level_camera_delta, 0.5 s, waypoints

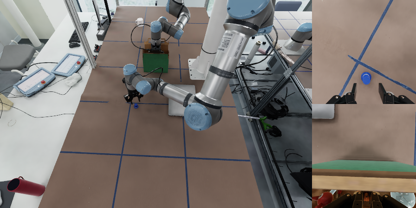R -4 918 1122, 0 100 0, -100 0 5, 13. L -156 946 694, 0 100 0, 91 0 42, 55. Camera 1013, 0 82 58, 100 1 0

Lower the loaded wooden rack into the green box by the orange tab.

R499497499500500500519 L501500500500500500499
